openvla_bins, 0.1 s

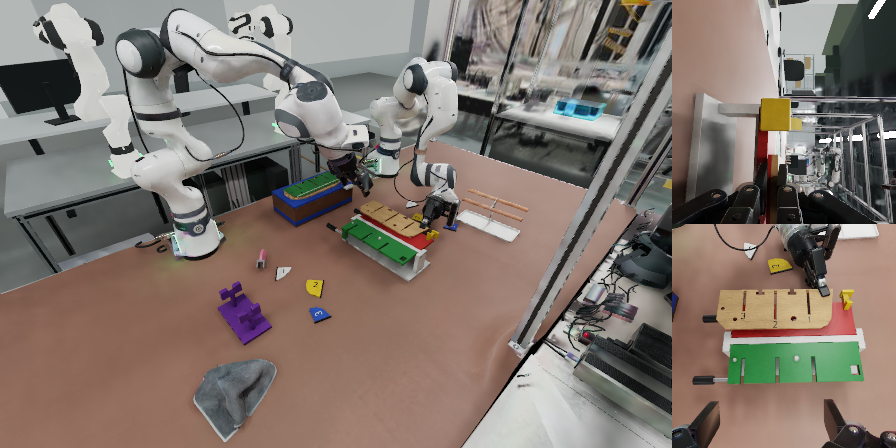R 62 -104 949, 32 55 77, 69 42 -59, 84. L 322 13 1155, -49 53 -69, -1 -79 -61, 9. Camera 775, 0 -82 -58

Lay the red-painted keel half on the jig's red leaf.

128 128 128 128 128 128 255 128 128 128 128 128 128 0
